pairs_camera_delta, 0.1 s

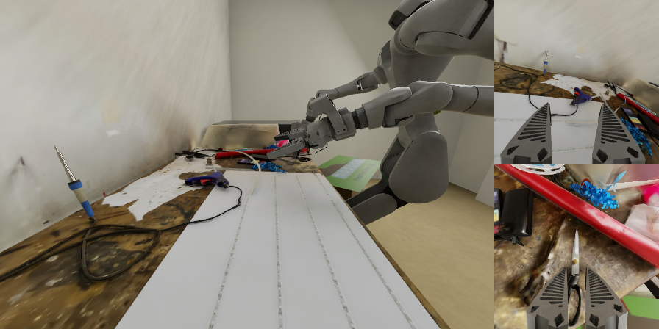R 320 -59 1288, -24 87 44, 58 -23 78, 43. L 90 -61 648, -85 26 46, 28 -52 81, 116. Camera 327, -1 -96 -28

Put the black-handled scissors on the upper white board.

R: position x=-3 y=-3 z=+1 rotation rx=+0.0 ry=+0.0 rz=+0.1 grip=-43
